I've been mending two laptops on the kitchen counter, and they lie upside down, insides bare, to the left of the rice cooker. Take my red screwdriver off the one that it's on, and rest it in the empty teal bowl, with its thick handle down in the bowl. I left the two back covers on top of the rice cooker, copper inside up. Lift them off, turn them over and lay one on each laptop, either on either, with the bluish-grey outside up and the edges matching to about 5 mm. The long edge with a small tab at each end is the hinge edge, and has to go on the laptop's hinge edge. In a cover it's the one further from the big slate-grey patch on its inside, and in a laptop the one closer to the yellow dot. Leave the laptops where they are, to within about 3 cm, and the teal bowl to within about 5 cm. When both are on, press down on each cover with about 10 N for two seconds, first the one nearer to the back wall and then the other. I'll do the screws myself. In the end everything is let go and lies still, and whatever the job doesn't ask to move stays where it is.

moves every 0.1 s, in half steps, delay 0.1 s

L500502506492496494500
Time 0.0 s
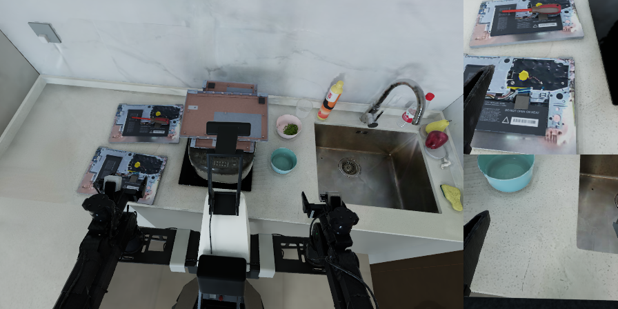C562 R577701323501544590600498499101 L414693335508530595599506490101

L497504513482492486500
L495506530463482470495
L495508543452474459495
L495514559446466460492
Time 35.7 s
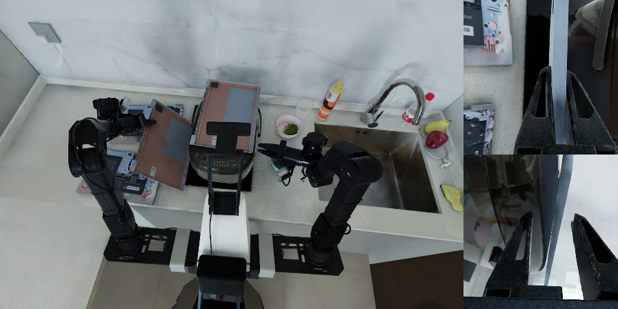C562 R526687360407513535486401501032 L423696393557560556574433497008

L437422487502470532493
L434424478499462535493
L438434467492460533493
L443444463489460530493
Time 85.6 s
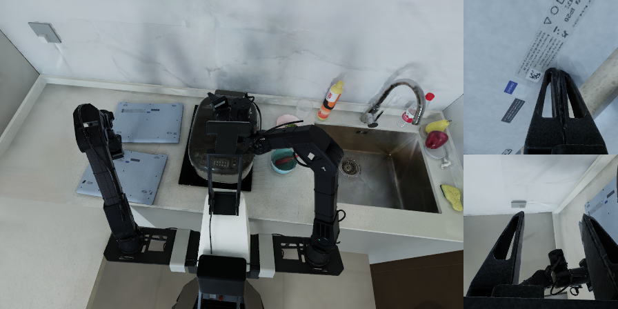C562 R483661392449521583517598486045 L384737377497600503468496595000

L504518493
L504518493
L504518493
L504518493
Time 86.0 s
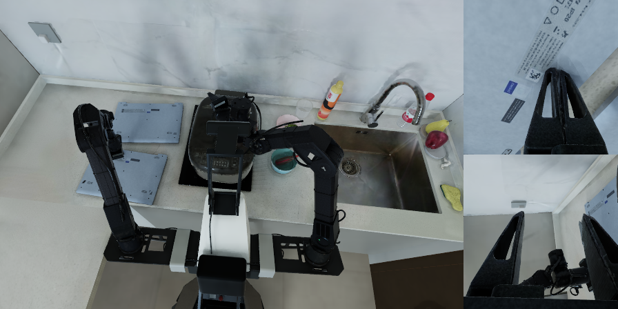C562 R483661392449521583517598486045 L384737377497600503468496595000

L504518493
L504518493
L505512495
L505504495
L503486495
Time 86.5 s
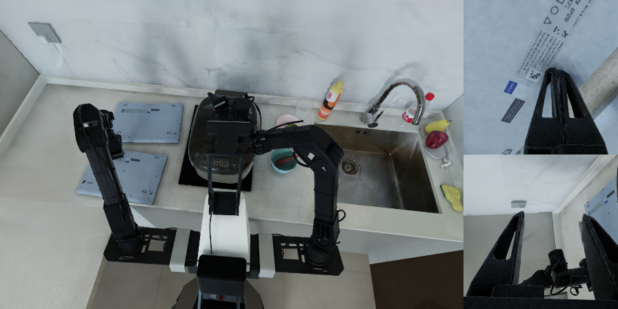C562 R483661392449521583517598486045 L384737377497600503468496595000

L502468500
L501448504500500500514
L498436509502500501511
L497432505502500500526
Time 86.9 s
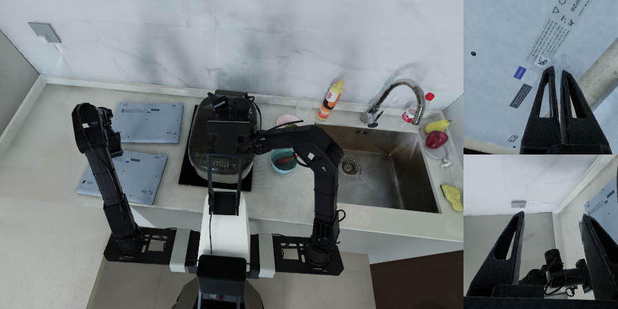C562 R483661392449521583517598486045 L385731376499600500468500595007

L497434505502500500518
L497436505502500501526
L499440504502500501517
L499456502502500501514
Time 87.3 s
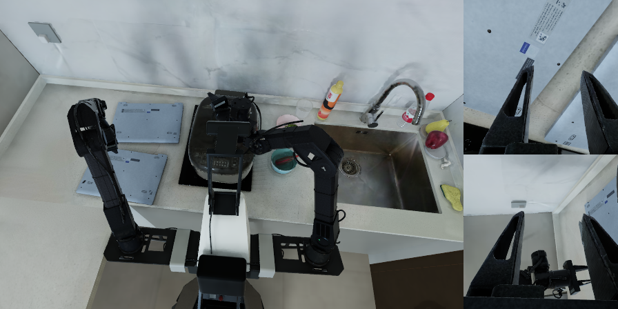C562 R483661392449521583517598486045 L384719376499600500468500595039

L499470502502500501507
L499486502
L499496502
hold
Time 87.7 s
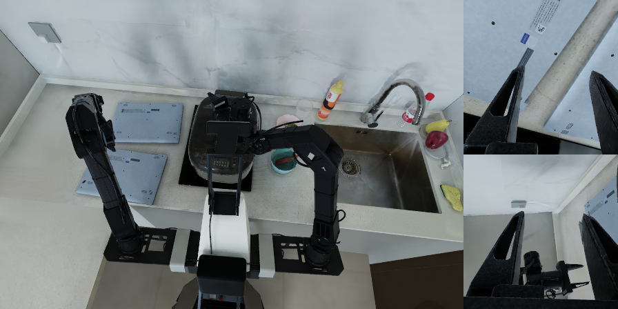C562 R483661392449521583517598486045 L384714376498600501468498595050

hold
hold
hold
hold
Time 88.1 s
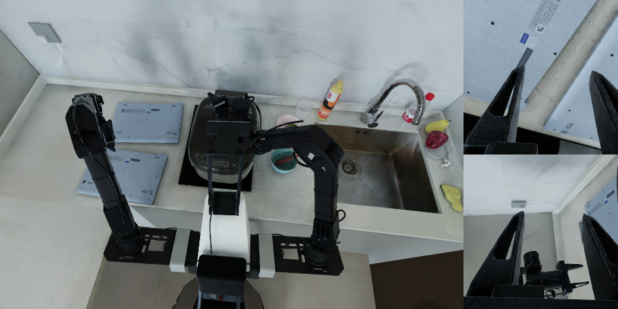C562 R483661392449521583517598486045 L384714376498600501468498595050

hold
hold
hold
hold
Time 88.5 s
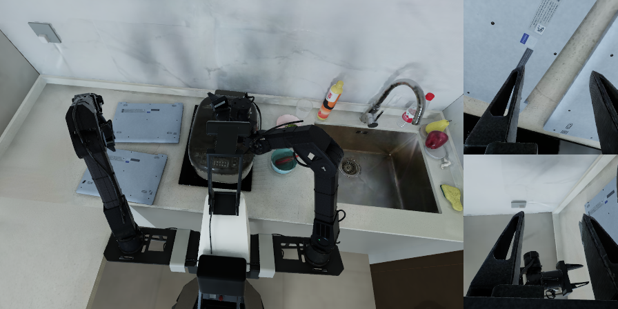C562 R483661392449521583517598486045 L384714376498600501468498595050

hold
hold
hold
hold
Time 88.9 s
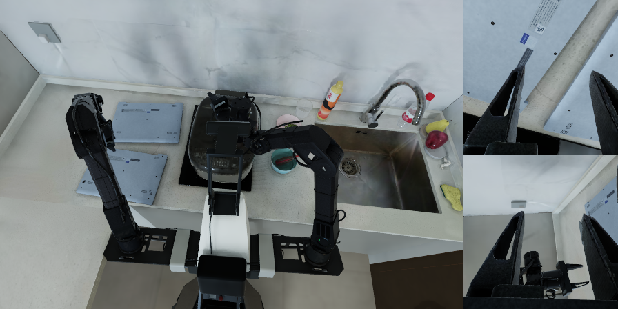C562 R483661392449521583517598486045 L384714376498600501468498595050

done
